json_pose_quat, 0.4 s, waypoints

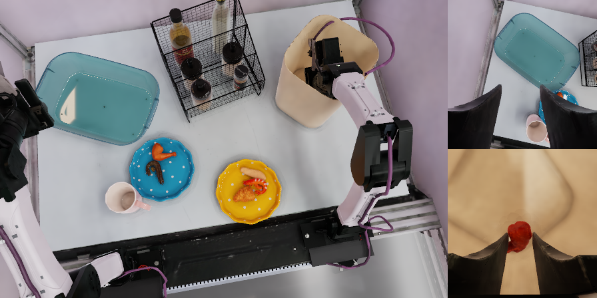R 402 -335 57, 33 -11 -94, -7 -99 9, 33. L 352 371 385, 80 15 -58, 18 -98 0, 54. Camera 25 17 1046, 26 -4 -97, -17 -99 -1
{"right": {"position": [0.402, -0.335, 0.057], "rotation": [0.052, 0.984, -0.025, 0.170], "gripper": 0.033}, "left": {"position": [0.352, 0.371, 0.385], "rotation": [0.042, -0.887, -0.078, -0.454], "gripper": 0.054}}

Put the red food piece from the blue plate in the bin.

{"right": {"position": [0.396, -0.336, 0.041], "rotation": [0.050, 0.987, -0.023, 0.154], "gripper": 0.000}, "left": {"position": [0.353, 0.371, 0.386], "rotation": [0.043, -0.887, -0.079, -0.454]}}
